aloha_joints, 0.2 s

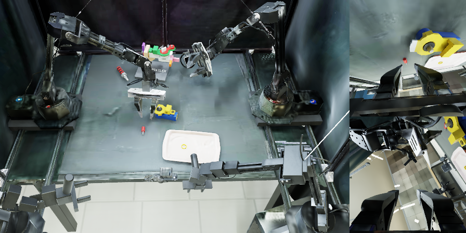R joints -45 18 36 87 96 -25, 58 -108 200, -79 62 6, -35 -36 -86, 31. L joints 6 20 16 -29 61 -57, -51 79 61, -44 2 -90, -19 -98 8, 33. Camera -883 -16 1017, 65 -2 -76, -2 -100 0
[0.105, 0.347, 0.287, -0.504, 1.058, -0.992, 0.55, -0.783, 0.313, 0.630, 1.524, 1.677, -0.430, 0.52]

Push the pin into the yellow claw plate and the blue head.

[0.129, 0.342, 0.357, -0.574, 1.029, -1.058, 0.55, -0.783, 0.313, 0.630, 1.524, 1.677, -0.430, 0.53]
